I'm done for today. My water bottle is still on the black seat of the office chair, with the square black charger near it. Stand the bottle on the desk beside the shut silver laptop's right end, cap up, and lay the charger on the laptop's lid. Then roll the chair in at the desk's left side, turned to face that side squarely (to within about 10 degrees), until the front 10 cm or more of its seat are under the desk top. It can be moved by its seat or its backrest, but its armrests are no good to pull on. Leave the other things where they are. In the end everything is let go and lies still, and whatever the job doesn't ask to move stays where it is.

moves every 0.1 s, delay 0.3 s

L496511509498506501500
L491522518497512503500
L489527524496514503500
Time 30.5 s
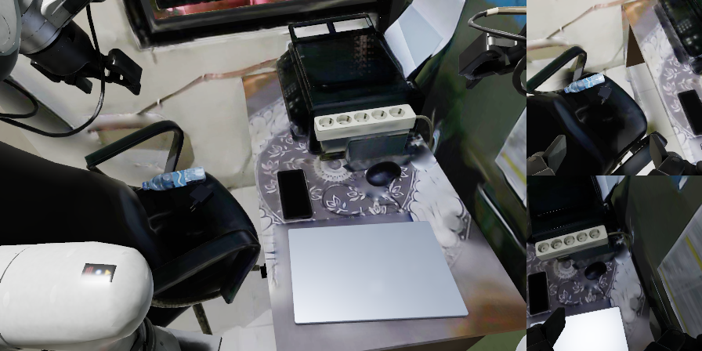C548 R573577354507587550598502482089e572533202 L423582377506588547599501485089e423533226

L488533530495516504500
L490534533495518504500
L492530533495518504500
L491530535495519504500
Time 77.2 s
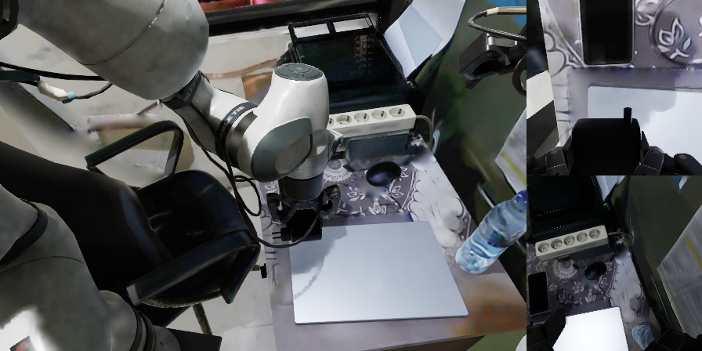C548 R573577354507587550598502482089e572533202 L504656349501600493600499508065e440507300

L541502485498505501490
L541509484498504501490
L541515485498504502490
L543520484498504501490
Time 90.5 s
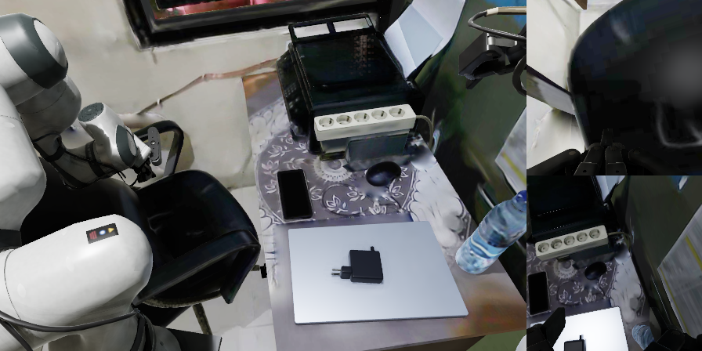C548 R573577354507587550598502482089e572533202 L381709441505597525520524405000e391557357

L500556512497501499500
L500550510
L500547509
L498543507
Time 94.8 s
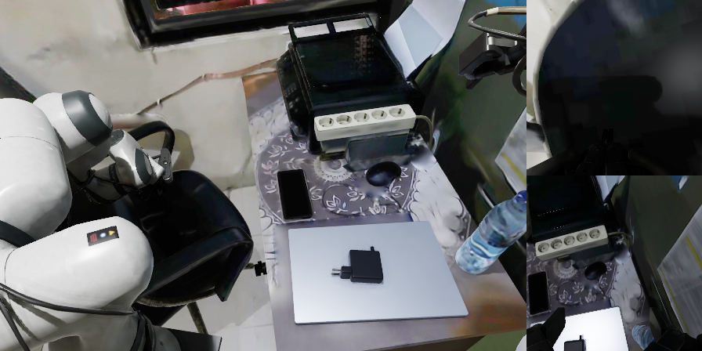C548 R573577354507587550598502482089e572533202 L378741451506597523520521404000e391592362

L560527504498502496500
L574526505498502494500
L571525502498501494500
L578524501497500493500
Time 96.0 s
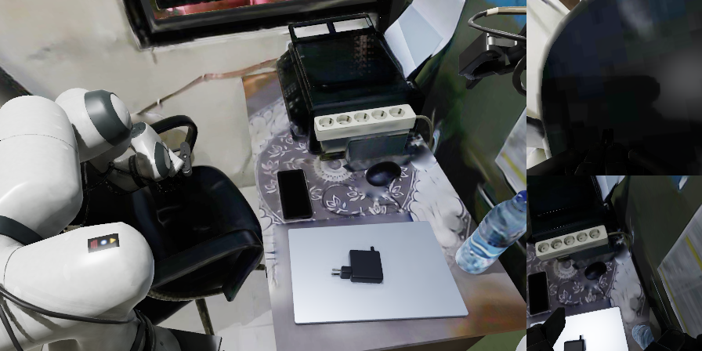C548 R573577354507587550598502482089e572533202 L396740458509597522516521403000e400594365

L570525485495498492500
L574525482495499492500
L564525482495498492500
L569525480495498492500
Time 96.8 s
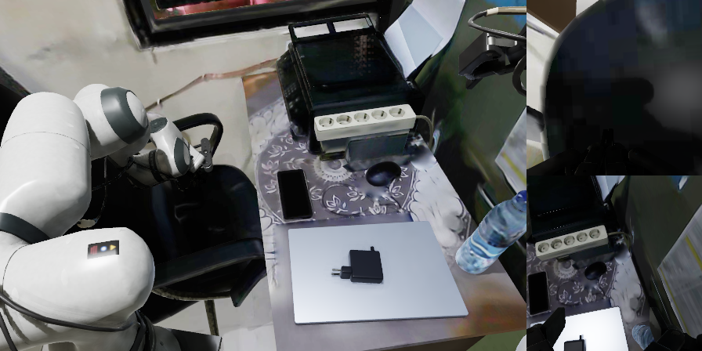C548 R573577354507587550598502482089e572533202 L416740459514597520515517403000e407594367

L562525474495498492500
L560525473495498493500
L566524470495498492500
L570524467495498492500
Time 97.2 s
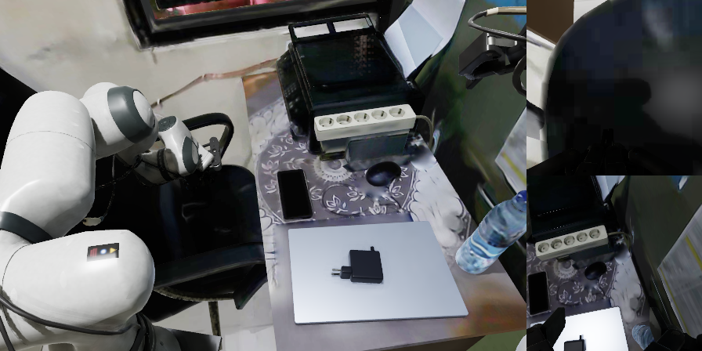C548 R573577354507587550598502482089e572533202 L424740459516597518515516402000e410594368

L563523468495498492500
L565522466495498492500
L557521468495498493500
L555521467496498493500
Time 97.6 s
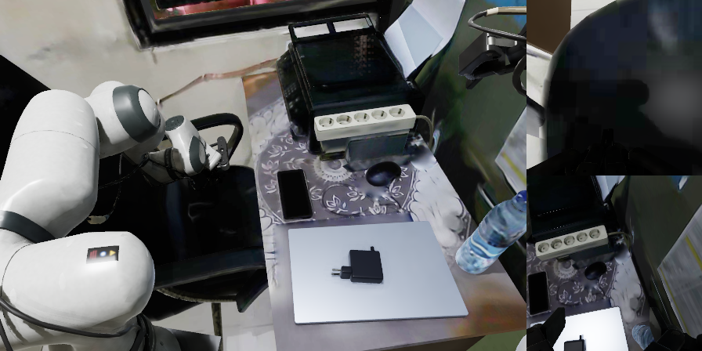C548 R573577354507587550598502482089e572533202 L432740458518597517515515402000e413594369

L553521467496497494500
L552520468496497494500e520507501
L550520468497497495500
L548519469497498495500
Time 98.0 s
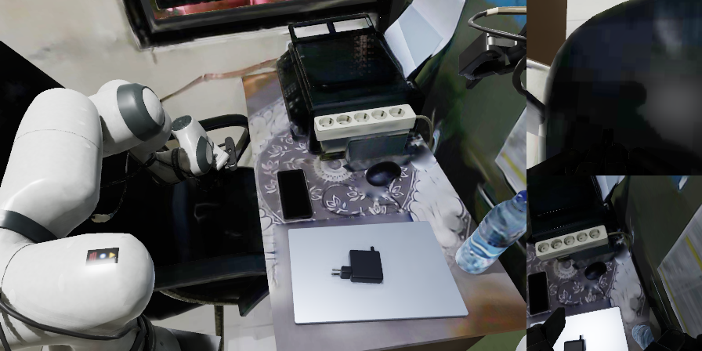C548 R573577354507587550598502482089e572533202 L439740456521597516514513402000e415593369

L545518468497500496500
L542518468497500497500
L540517468497500497500
L538516468496499497500
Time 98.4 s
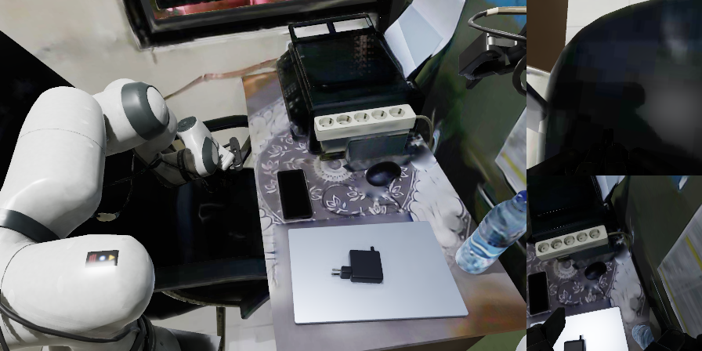C548 R573577354507587550598502482089e572533202 L444740455522596516517512402000e417592369

L535516469496499497500
L532516470496499497500
L530516471496499497500
L529516471496499497500
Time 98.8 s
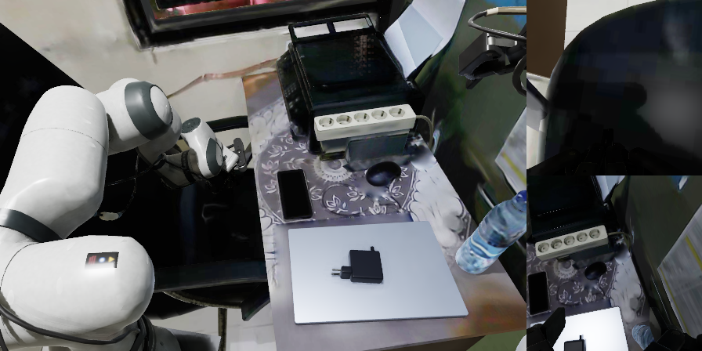C548 R573577354507587550598502482089e572533202 L447740454523596516516513402000e419592369

L529516471496499497500
L500500500500500500500
hold
L500499499
L501499499
L503498498
L504497497
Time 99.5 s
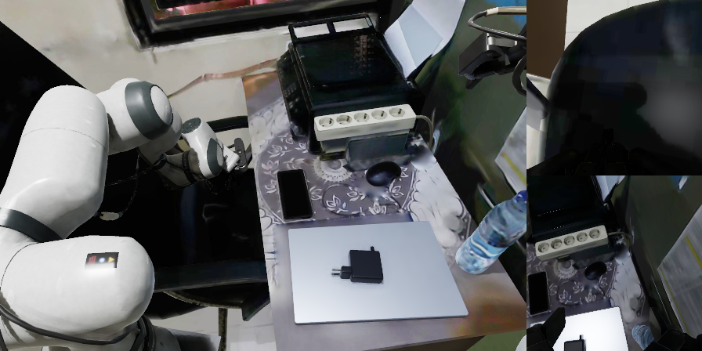C548 R573577354507587550598502482089e572533202 L448740455523596517516513402000e419592369

L504497497
L504496496
L505495496
L505494496
L505493496
L505492496
L506491495
L506490495
L506490495
L506490495
L506490495
L506490495
L506490495
L506490495
L506490495
L506490495
L506490495
L506492495
L506492495
L506492495
L506492495
L506492495
L506492495
L506492495
L506492495
L517509496499500499500
L524512493498500498500
L530513492498500497500
L534514490498500497500
L538514489497501496500
L538514489497501496500
L540514487497500496500
L542515486497500496500
L544515484497500495500
L545515483497500495500
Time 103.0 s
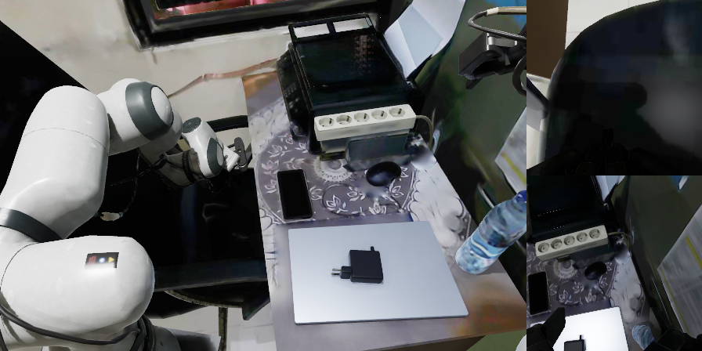C548 R573577354507587550598502482089e572533202 L448740455523596517516513402000e419592369

L544515483496499495500
L542515483496499495500
L539516483496499495500
L537516484497499495500
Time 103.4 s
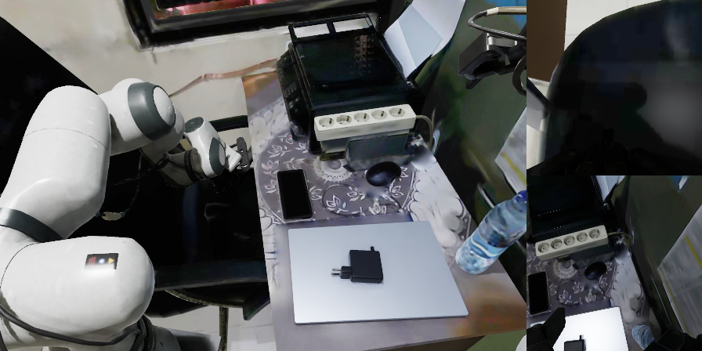C548 R573577354507587550598502482089e572533202 L450740455523596516515513402000e420593369

L535517484497499495500
L534517484497498496500
L534517484497498496500
L535517484497498496500
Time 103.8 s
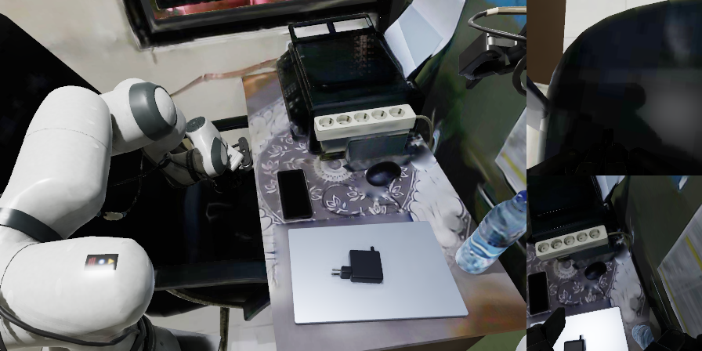C548 R573577354507587550598502482089e572533202 L452740455524596516515513402000e420593369

L535517484497498496500
L500500500500500500500
hold
L500499499
L501499499
L503498498
L503497497
L504496497
L504495497
L505494497
L505494497
L505493496
L506492496
L506491496
L506490496
L506490495
L506490495
L506490495
L506490495
L506490495
L506490495
L506490495
L506490495
L495469491
L484448487
L474427482
L477432482
L475423477
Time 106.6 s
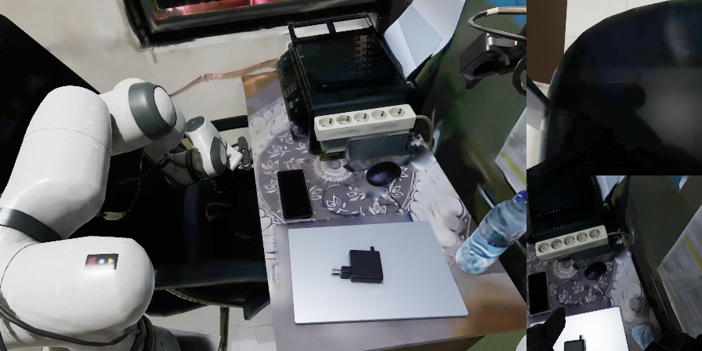C548 R573577354507587550598502482089e572533202 L451739455524596516515513402000e419591369

L478418470498501500540
L500500500500500500540
L500500500500500500540
L502500501500500500540
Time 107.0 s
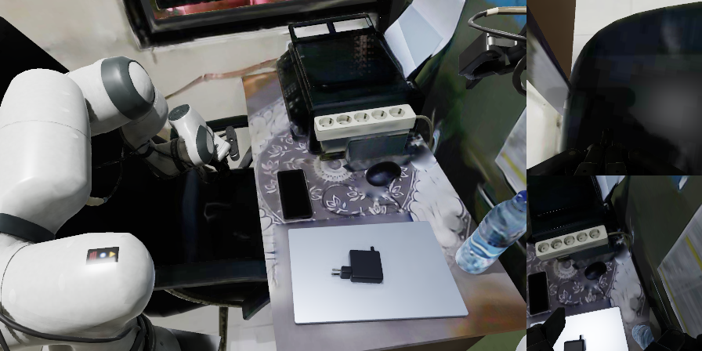C548 R573577354507587550598502482089e572533202 L443727456524596518517514402002e414580369

L504498500500501500540
L505496500500501500540
L505495499500501500540
L505494499500501500540
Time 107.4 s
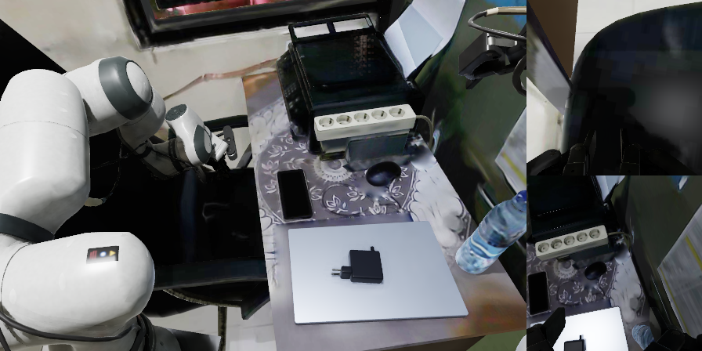C548 R573577354507587550598502482089e572533202 L442728456524595518518514403036e413580369

L505494499500501500531
L505494499500501500522
L505494499500501500513
L505494499
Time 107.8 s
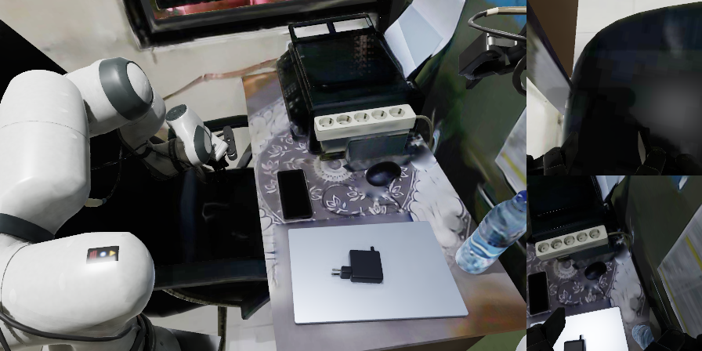C548 R573577354507587550598502482089e572533202 L441728456524595518518514403068e413581369

L505494499
L505494499
L504498487494503504460
L502501476488505508460
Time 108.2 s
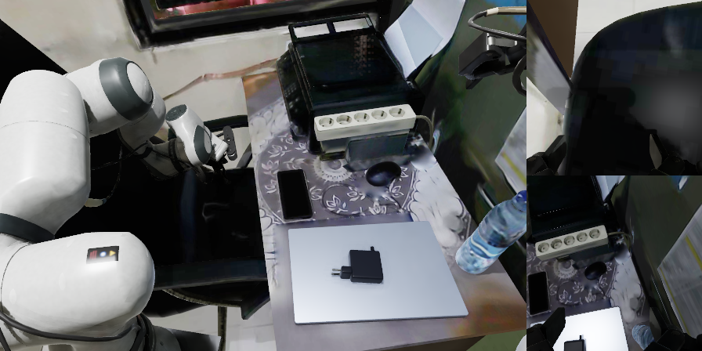C548 R573577354507587550598502482089e572533202 L441728456524595518518514403089e414581369

L500505467483507511460
L499503467482506513460
L501497478487503511460
L501501486491501509460
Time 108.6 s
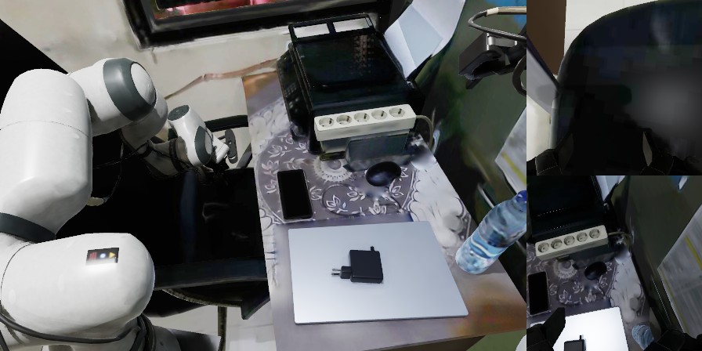C548 R573577354507587550598502482089e572533202 L441731451521597511513508401072e416581369

L501505490493500506460
L500509491494500505463
L500508496496499504472
L502510499497498503482
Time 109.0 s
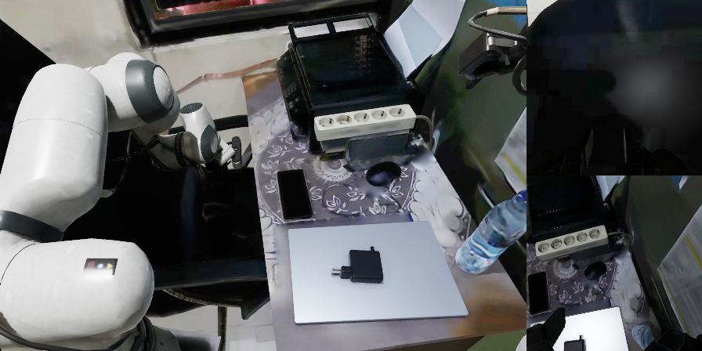C548 R573577354507587550598502482089e572533202 L441733444513599497507497400033e422580369

L503510501498498502492
L504509502
L504509503
L505508503
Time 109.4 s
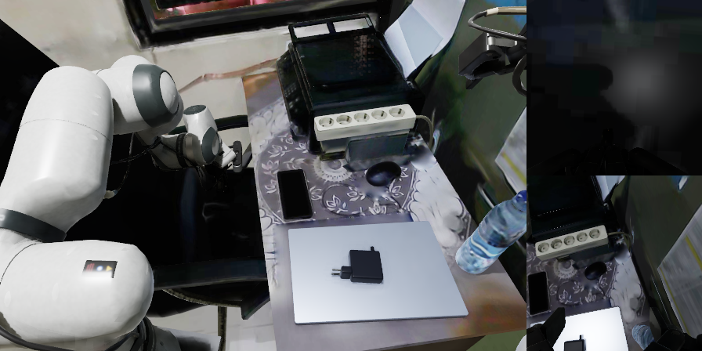C548 R573577354507587550598502482089e572533202 L440736442510599494506493400000e424582370

L505508503
L505507503
L505504503
L505502503
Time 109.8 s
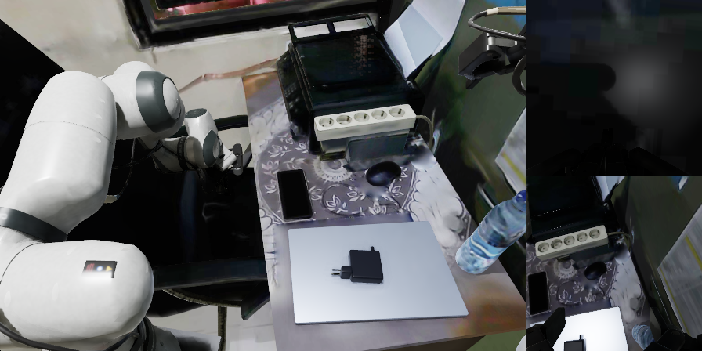C548 R573577354507587550598502482089e572533202 L440740442510599493506493400000e424585370

L505502503
L505502503
L505502503
L505502503
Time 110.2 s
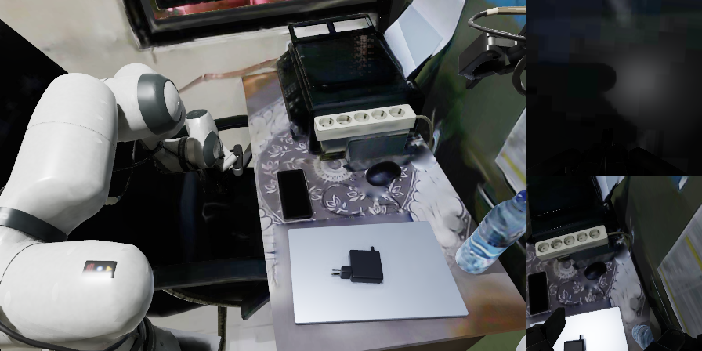C548 R573577354507587550598502482089e572533202 L440740442510599493506492400000e424586370

L505502503
L505502502
L504502502
L504502502
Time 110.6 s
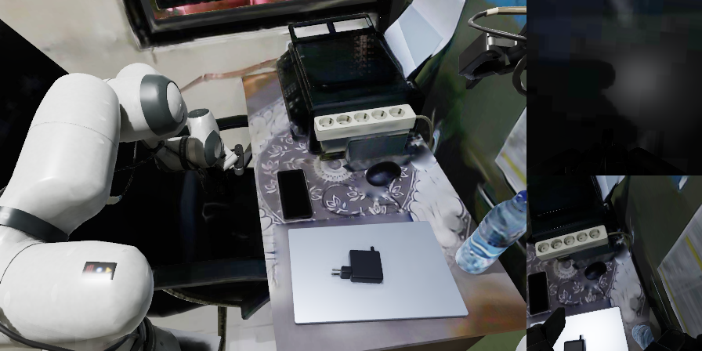C548 R573577354507587550598502482089e572533202 L440740442509599492507491401000e425587370

L505505502
L505505502
L505505502
L505504502
L505504502
L505504502
L505504502
L505504502
L506524501
L507526501
L513527498
L519526495
L524525492
L527525489
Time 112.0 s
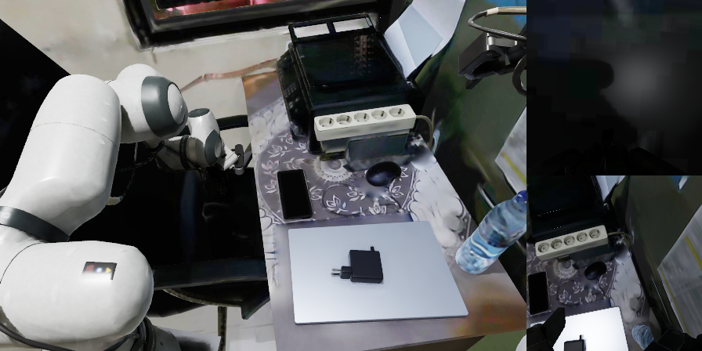C548 R573577354507587550598502482089e572533202 L440741442509599491507490401000e425587370

L529525488
L527525488
L526525487502499498500
L525525486502499498500
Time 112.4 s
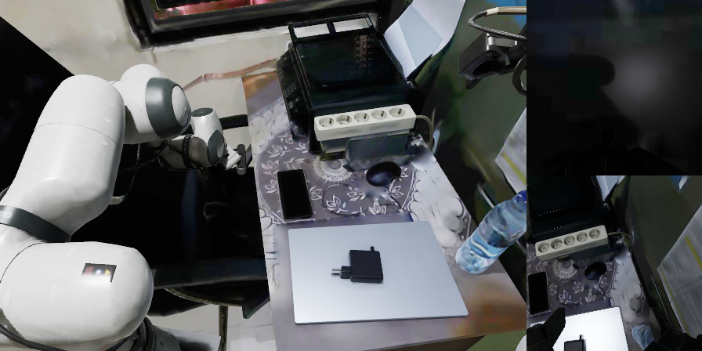C548 R573577354507587550598502482089e572533202 L442741442507599491507491401000e427588370

L524525485502498498500
L524525483501498498500
L523525482501498498500
L520526482
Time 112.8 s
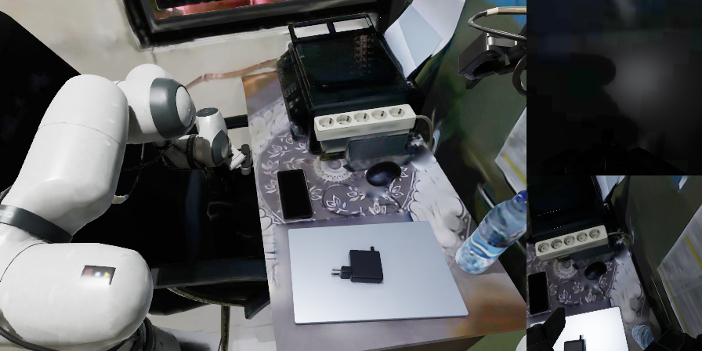C548 R573577354507587550598502482089e572533202 L445741442507599492506491401000e429588370

L518526483
L516526483
L515526483
L514526483
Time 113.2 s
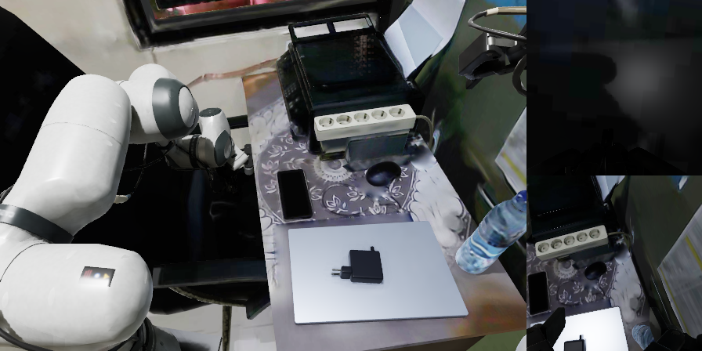C548 R573577354507587550598502482089e572533202 L447741442507599492507492401000e430588370

L514526483
L500500500500500500500
hold
L500499499
hold
L500498499
L500497498
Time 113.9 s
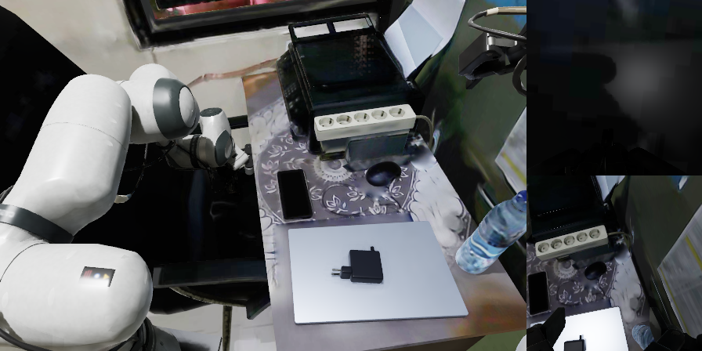C548 R573577354507587550598502482089e572533202 L448741442507599492507492401000e430587370

L500497498
L500496497
L500495497
L500494496
L500493496
L500494496
L500494496
L500494496
L500494496
L500494496
L500494496
L500494496
L500494496
L500494496
L497482495
L493470494
L485458492
L478449488
L473445484
L470444481
L471443478
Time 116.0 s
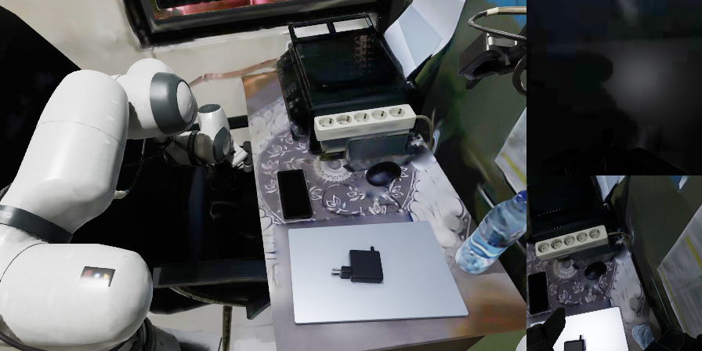C548 R573577354507587550598502482089e572533202 L446736443506600492507492401000e429583369

L474443477
L477433476
L479423475
L482413475500502498540
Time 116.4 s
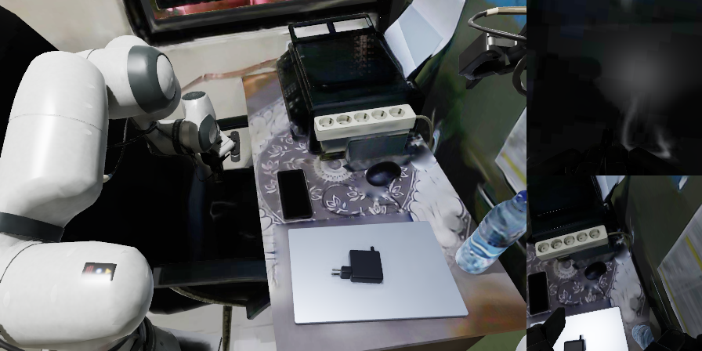C548 R573577354507587550598502482089e572533202 L437724442506600492509492401000e425571368

L489431475499502498540
L492428473498502498540
L493426472498503498540
L492419472498503498540
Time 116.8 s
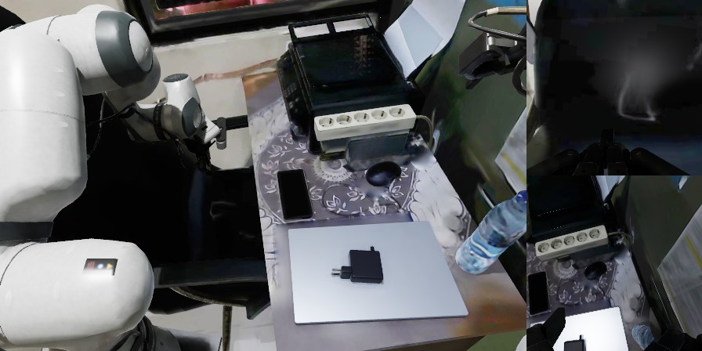C548 R573577354507587550598502482089e572533202 L430709441505600494509493401003e422557364

L490411472499502498540
L493431474499502498540
L493431473499502497540
L496441473498502497531
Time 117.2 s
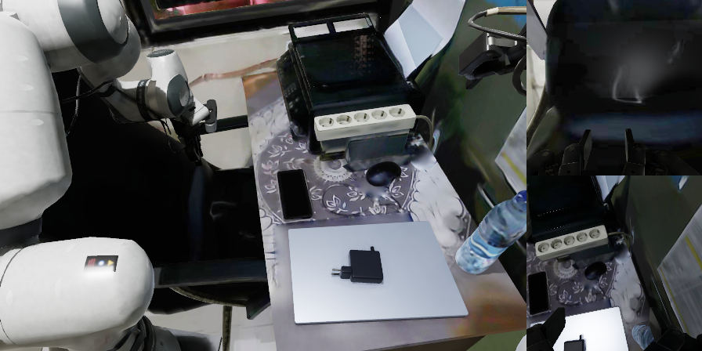C548 R573577354507587550598502482089e572533202 L426688439505600493509493401045e420541356

L497445475499502497522
L499456478499502497513
L502466479499502497500
L505479481499502497500
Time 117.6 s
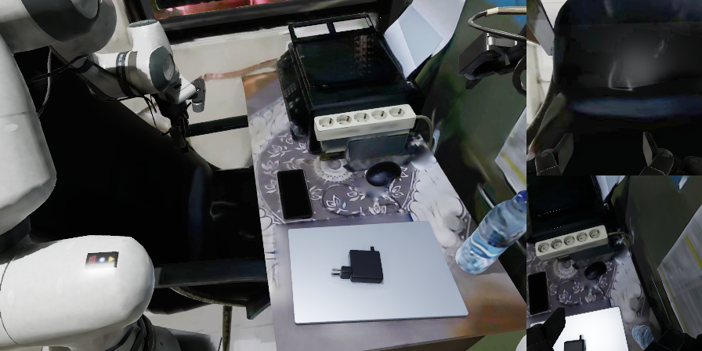C548 R573577354507587550598502482089e572533202 L422669436504600493509493401082e419530347

L506487483499502497500
L507492485499502496500
L506493486499502496500
L506493487499502496500
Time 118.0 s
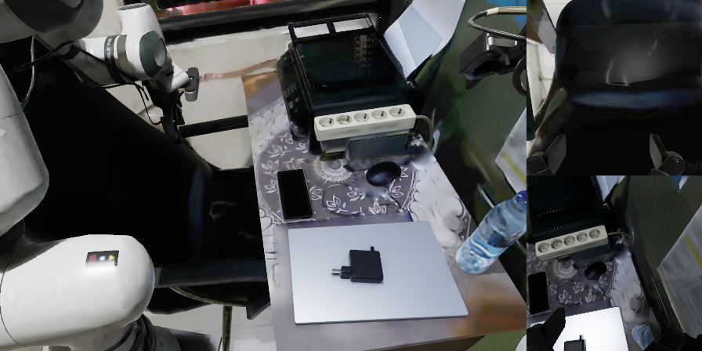C548 R573577354507587550598502482089e572533202 L420661434504600493509493401089e419525342

L506492487500502497500
L504492489
L503493492
L501495495
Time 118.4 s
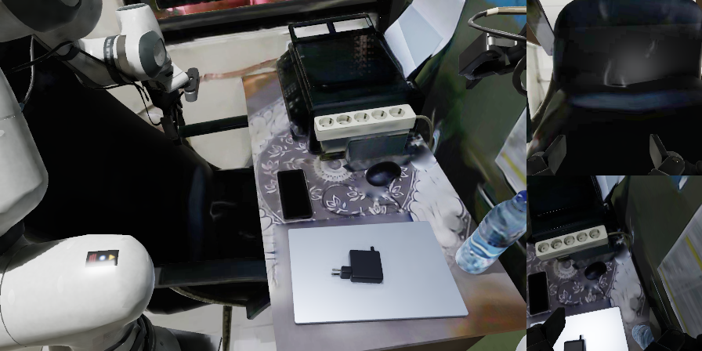C548 R573577354507587550598502482089e572533202 L421661433505600492508492401089e419524341

L500498498
hold
L500502502
L500503503
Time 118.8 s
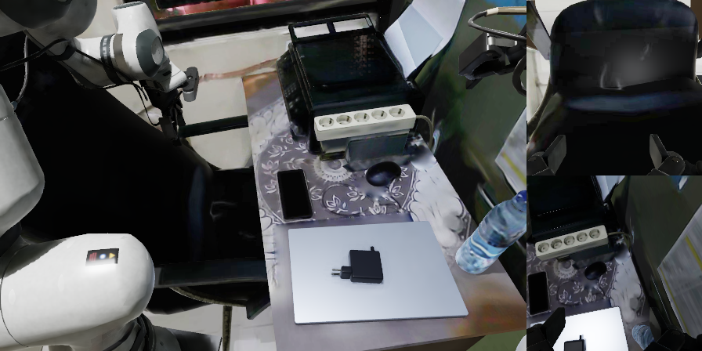C548 R573577354507587550598502482089e572533202 L422658430506599492506492401089e419522338

L500502504
L500502504
L500502504
L500502504
L500502504
L500502504
L500502504
L500502504
L500502503
L500502502
hold
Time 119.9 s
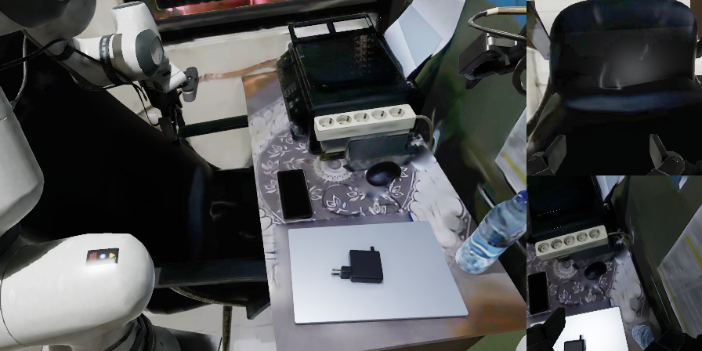C548 R573577354507587550598502482089e572533202 L422658430507599492506492401089e419522338

hold
hold
hold
hold
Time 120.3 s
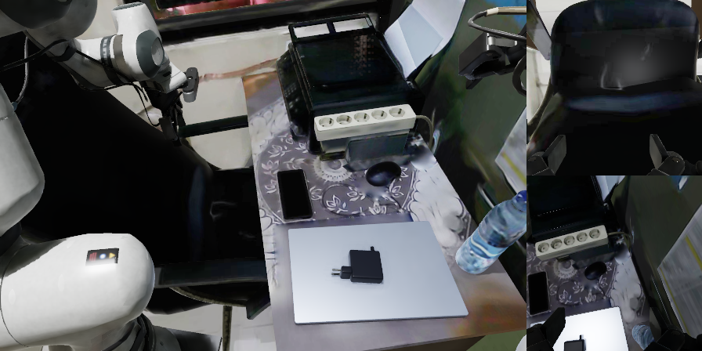C548 R573577354507587550598502482089e572533202 L422659431507600493506492401089e418522339

hold
hold
hold
hold
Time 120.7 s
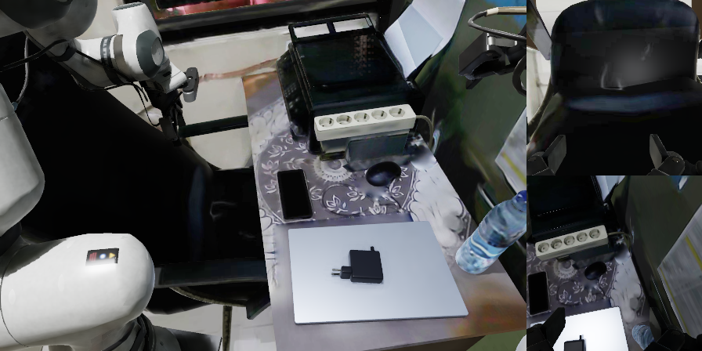C548 R573577354507587550598502482089e572533202 L422659431507600493506492401089e418522339

hold
hold
hold
hold
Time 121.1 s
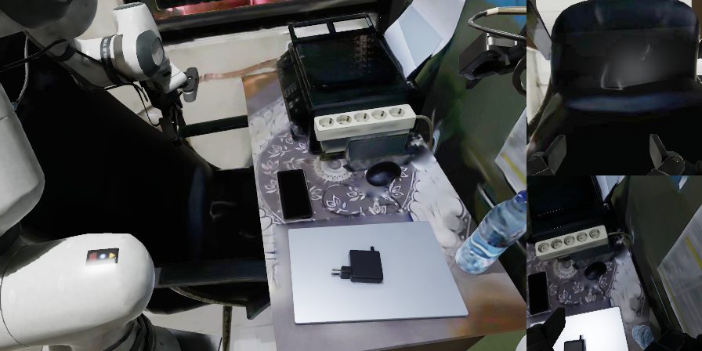C548 R573577354507587550598502482089e572533202 L422659431507600493506492401089e418522339

hold
hold
hold
hold
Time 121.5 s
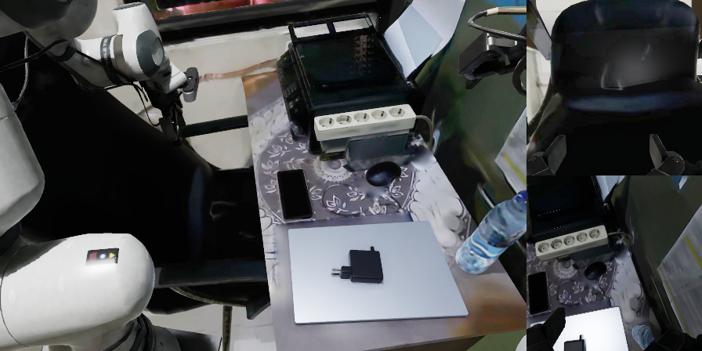C548 R573577354507587550598502482089e572533202 L422659431507600493506492401089e418522339

done
